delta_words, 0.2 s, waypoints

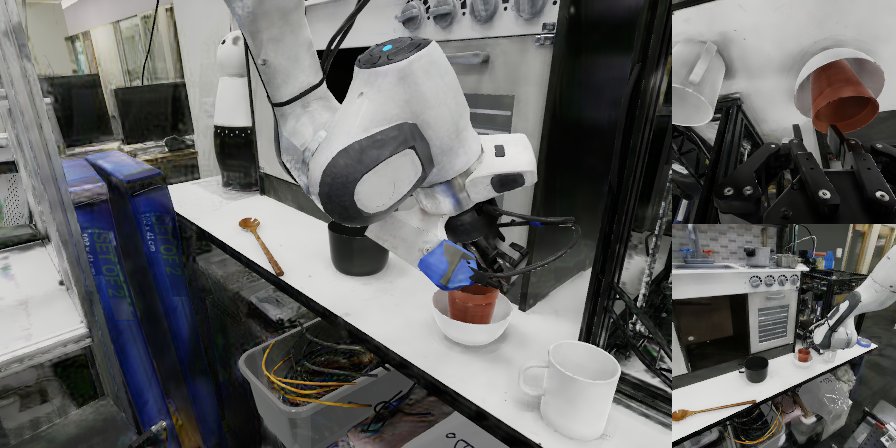R 206 280 514, 46 84 29, -48 -5 88, 34. Camera 395, -1 36 93, 100 3 0

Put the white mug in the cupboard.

R right 4 up 15 near 39 tipnear 1 cw 1 tipleft 2 close 1
